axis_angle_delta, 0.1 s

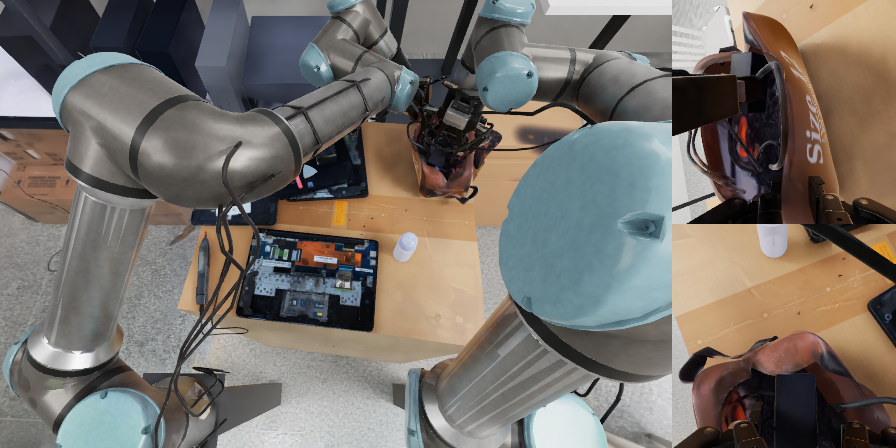R 541 -237 106, -16 8 -98, 49 87 0, 55. L 653 -201 101, -24 -60 -77, 28 71 -64, 25. Camera 76 0 759, 40 0 -92, 0 -100 0

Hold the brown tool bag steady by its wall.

right position: 0.0 0.1 -0.6; rotation: -0.57 0.05 0.82 0.1; gripper: 5.5
left gripper: 0.0
